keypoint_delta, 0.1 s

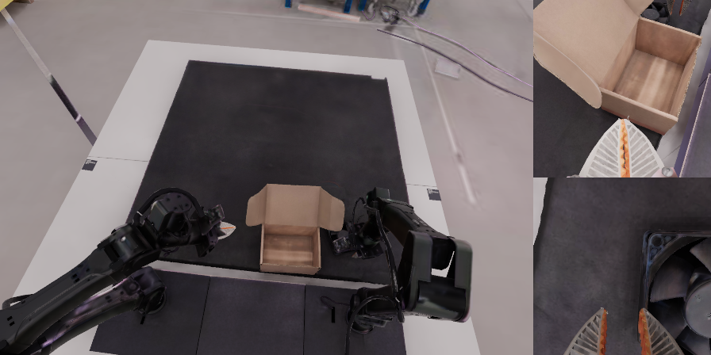R 291 842 265, -11 99 -9, -24 6 97, 20. L -75 670 266, 77 55 31, 37 0 -93, 0. Camera 885, 2 85 53, 100 -3 0

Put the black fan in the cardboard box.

R500494511501503508501499517 L500500500
